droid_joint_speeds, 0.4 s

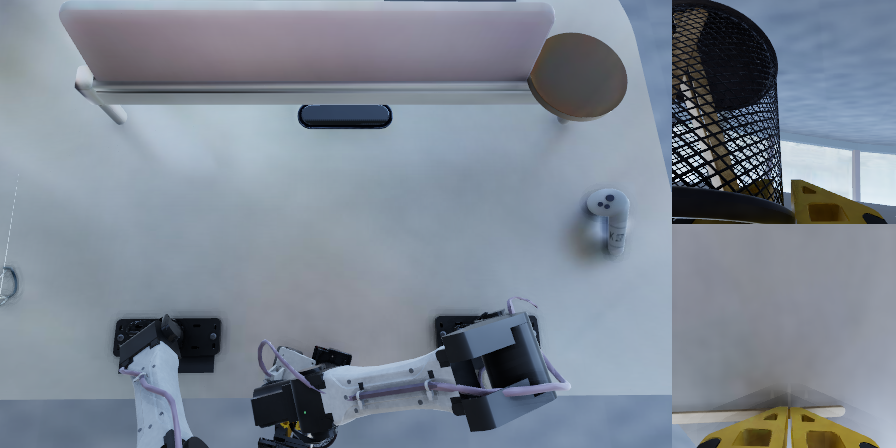R joints 104 110 70 -55 5 30, -65 -2 14, 9 -7 -99, 96 -26 11, 0. L joints -143 136 75 -58 -35 37, -161 64 -73, 67 -22 -71, 20 97 -11, 7. Camera 2 -2 846, 26 -2 -97, -1 -100 1

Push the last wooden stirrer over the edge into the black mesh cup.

[0.20, -0.06, -0.08, 0.09, 0.05, 0.07, 1.00, 0.00, 0.00, 0.00, 0.00, 0.00, 0.00, 1.00]
